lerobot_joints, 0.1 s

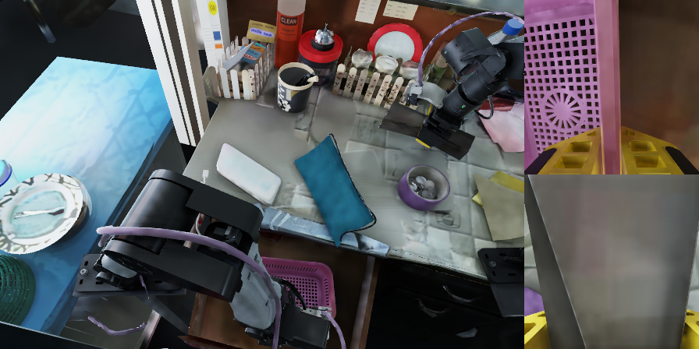R joints 23 97 66 -47 -9 -34, 304 -245 76, 13 22 -97, 85 -53 0, 63. L joints -110 120 44 -5 -15 -10, -65 100 -104, 19 -23 -95, -97 12 -22, 9. Camera -190 165 651, 54 -3 -84, -3 -100 2
{"right_j1.pos": 23.0, "right_j2.pos": 96.7, "right_j3.pos": 65.8, "right_j4.pos": -47.1, "right_j5.pos": -8.5, "right_j6.pos": -34.3, "right_grip.pos": 67, "left_j1.pos": -110.1, "left_j2.pos": 119.5, "left_j3.pos": 43.8, "left_j4.pos": -5.1, "left_j5.pos": -15.1, "left_j6.pos": -10.4, "left_grip.pos": 9}

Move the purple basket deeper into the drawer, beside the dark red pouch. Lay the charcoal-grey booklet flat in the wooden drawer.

{"right_j1.pos": 27.9, "right_j2.pos": 89.9, "right_j3.pos": 63.5, "right_j4.pos": -52.5, "right_j5.pos": -6.7, "right_j6.pos": -29.4, "right_grip.pos": 23, "left_j1.pos": -107.4, "left_j2.pos": 116.7, "left_j3.pos": 41.8, "left_j4.pos": -1.5, "left_j5.pos": -12.0, "left_j6.pos": 0.7, "left_grip.pos": 0}
